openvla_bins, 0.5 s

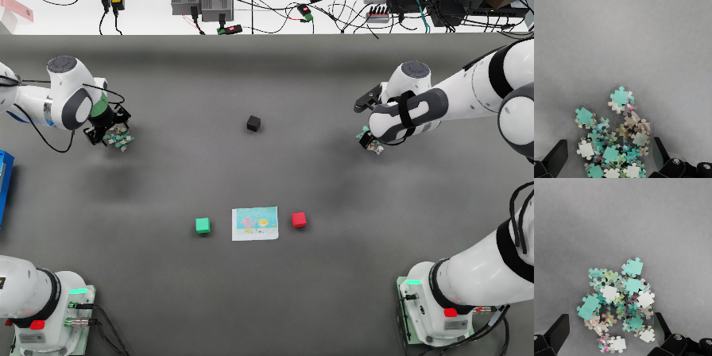R 366 -132 1157, -1 40 92, 77 -58 26, 88. L -519 -145 1155, -3 39 92, 67 -67 31, 89. Camera 1024, 2 -40 -92

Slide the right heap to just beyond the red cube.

128 130 131 128 128 128 255 128 130 131 128 128 128 255
